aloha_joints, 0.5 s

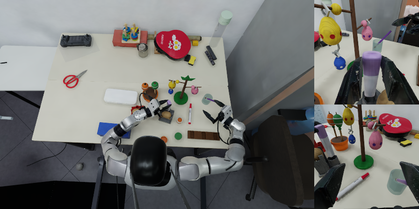R joints -35 -86 65 27 99 -31 61, 324 -279 151, 69 71 -17, 72 -70 -1, 82. L joints -40 34 -34 -18 -47 27 -7, 324 -55 160, 50 -86 -9, -87 -50 0, 25. Camera -5 -18 1004, 35 2 -94, 6 -100 0
[-0.703, 0.594, -0.591, -0.318, -0.829, 0.468, -0.126, 0.30, -0.613, -1.502, 1.131, 0.476, 1.720, -0.540, 1.073, 1.00]

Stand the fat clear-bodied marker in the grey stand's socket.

[-0.679, 0.591, -0.602, -0.307, -0.807, 0.440, -0.142, 0.00, -0.613, -1.502, 1.131, 0.476, 1.720, -0.540, 1.073, 1.00]
